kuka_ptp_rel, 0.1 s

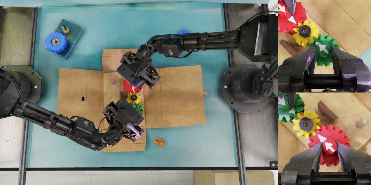R joints -14 18 15 36 47 -84, 19 -12 72, -36 32 -88, 68 74 0, 24. L joints -27 25 7 49 57 -103, -101 -11 78, 48 -45 -75, -68 -74 0, 24. Camera -160 -29 823, 18 0 -98, 0 -100 0

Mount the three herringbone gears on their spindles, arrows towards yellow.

R: PTP_REL {A1 -0.01, A2 0.26, A3 0.10, A4 0.22, A5 -0.27, A6 -0.32}
R: GRIP(0.0)
L: PTP_REL {A1 0.04, A2 0.20, A3 0.05, A4 0.14, A5 -0.18, A6 -0.19}
L: GRIP(0.0)
